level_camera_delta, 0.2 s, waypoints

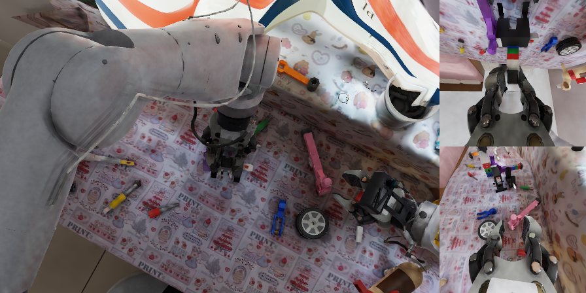R 238 935 138, -78 43 46, 51 1 86, 38. L 13 888 175, -11 86 -49, 98 1 -19, 22. Camera 1030, 0 97 23, 100 0 0

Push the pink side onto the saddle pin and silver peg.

R498506501500500500501 L500500500500500500478
